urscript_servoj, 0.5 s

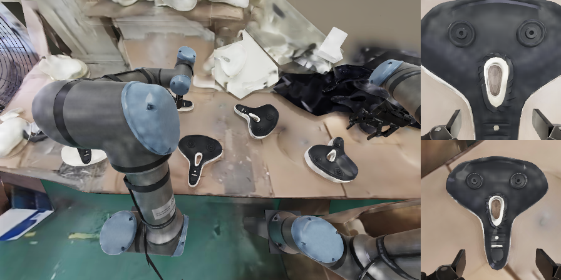R joints -118 -109 -92 -86 93 -172, 406 -650 160, -23 18 -96, 60 80 1, 87. L joints -92 -119 -93 -59 108 -98, 636 228 93, 2 31 -95, 99 9 5, 87. Camera 51 21 759, 46 1 -89, 3 -100 0
servoj([-2.0515, -1.8949, -1.6024, -1.5076, 1.6240, -2.9970]) # right
rq_move(1) # right
servoj([-1.6126, -2.0718, -1.6193, -1.0213, 1.8883, -1.7163]) # left
rq_move(0) # left

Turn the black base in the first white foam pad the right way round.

servoj([-1.4672, -1.8009, -1.8772, -0.9102, 1.8351, -1.2985]) # left
